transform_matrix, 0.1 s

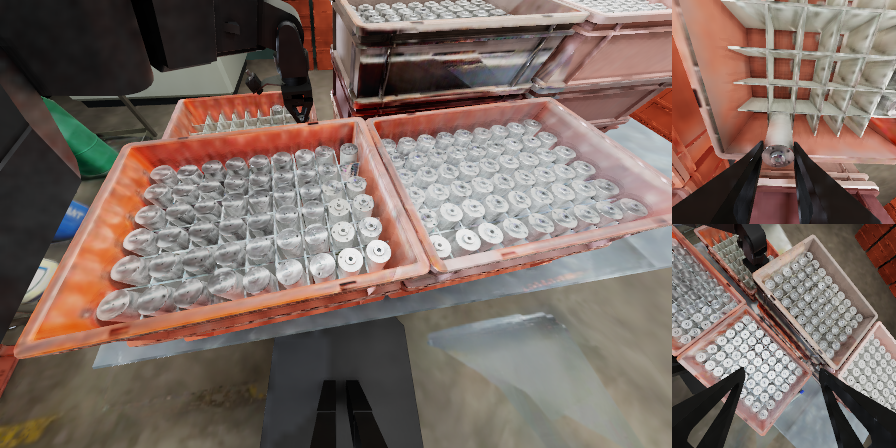R 532 -253 527, 45 33 -83, 81 -55 22, 83. L 711 116 147, 0 0 -100, 98 19 0, 34. Base. Camera 218 25 444, 50 0 -87, 0 -100 0
right matrix: 0.382 0.807 0.450 0.532 0.769 -0.547 0.329 -0.253 0.512 0.221 -0.830 0.527; gripper: 0.083
left matrix: -0.186 0.983 0.003 0.711 0.983 0.186 0.002 0.116 0.002 0.003 -1.000 0.147; gripper: 0.034
base: 0.000 0.000 0.000

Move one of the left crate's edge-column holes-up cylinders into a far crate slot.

right matrix: 0.383 0.807 0.449 0.532 0.769 -0.548 0.329 -0.253 0.512 0.219 -0.831 0.527; gripper: 0.084
left matrix: -0.185 0.983 0.001 0.711 0.983 0.185 0.003 0.116 0.002 0.001 -1.000 0.142; gripper: 0.018
